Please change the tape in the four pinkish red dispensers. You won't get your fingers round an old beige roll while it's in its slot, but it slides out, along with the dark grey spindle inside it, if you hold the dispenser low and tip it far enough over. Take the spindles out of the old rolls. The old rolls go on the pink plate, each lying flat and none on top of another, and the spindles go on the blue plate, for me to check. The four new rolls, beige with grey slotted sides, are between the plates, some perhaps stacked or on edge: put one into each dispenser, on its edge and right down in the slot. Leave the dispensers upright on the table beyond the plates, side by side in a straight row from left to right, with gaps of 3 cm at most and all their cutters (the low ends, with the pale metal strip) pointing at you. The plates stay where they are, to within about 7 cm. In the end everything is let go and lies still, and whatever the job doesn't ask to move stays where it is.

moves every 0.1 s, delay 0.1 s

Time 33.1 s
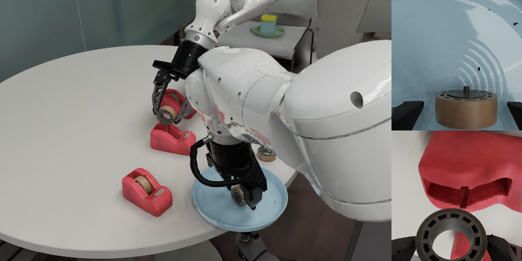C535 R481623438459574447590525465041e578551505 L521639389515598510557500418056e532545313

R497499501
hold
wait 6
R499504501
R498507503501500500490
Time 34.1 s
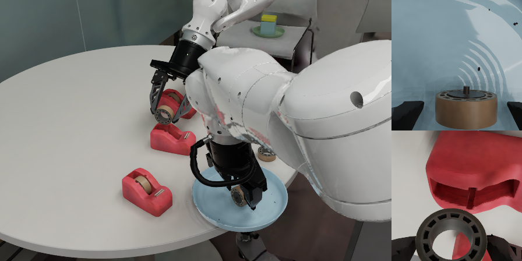C535 R480623438459574447590526465041e577551504 L521639389515598510557500418056e532545313

R499511502
R500512500
R501512500
R500507501
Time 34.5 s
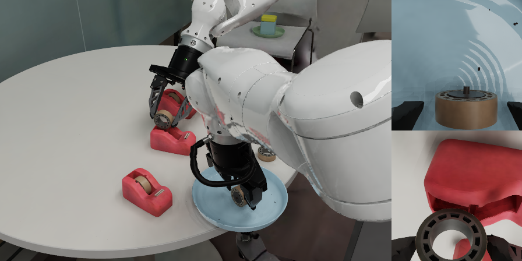C535 R480627438459574447590526466041e576553503 L521639389515598510557500418056e532545313

R500506500
R500507500
R501509500
R501509500
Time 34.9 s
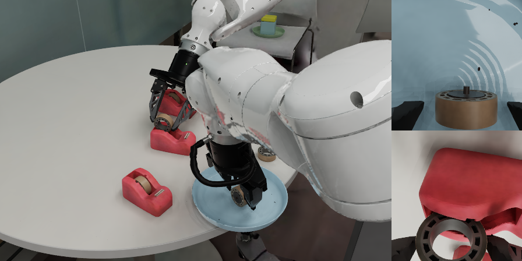C535 R480629439459574447590526466041e576554503 L521639389515598510557500418056e532545313

R500507500
R500504500
hold
hold
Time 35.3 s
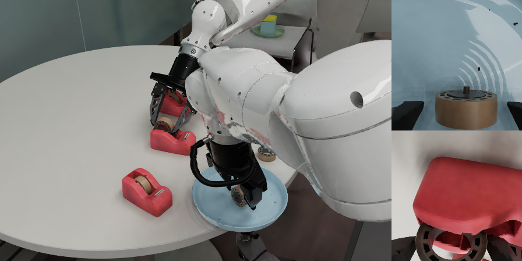C535 R480631439459574447590526466041e576554502 L521639389515598510557500418056e532545313

hold
R500501500500500500514 L500500500500500500460
R500501500500500500507 L500500500500500500460
L500500500500500500460
L500500500500500500462
